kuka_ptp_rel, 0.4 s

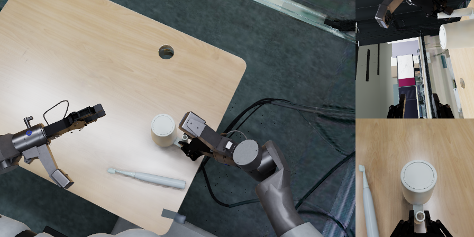R joints 33 18 -64 -75 9 25 39, 378 108 93, 6 69 -72, 100 -9 -1, 17. L joints 18 68 40 -78 54 -10 65, 326 325 198, 77 -63 0, 7 8 -99, 47. Camera 108 -1 1227, 27 13 -95, 44 -90 0

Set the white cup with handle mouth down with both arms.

R: PTP_REL {A1 -0.61, A2 -0.97, A3 -0.57, A4 3.29, A5 -0.50, A6 -2.95, A7 -0.76}
R: GRIP(0.0)
L: PTP_REL {A1 1.97, A2 -0.97, A3 -3.19, A4 0.08, A5 1.37, A6 -1.03, A7 -0.58}
L: GRIP(47.6)
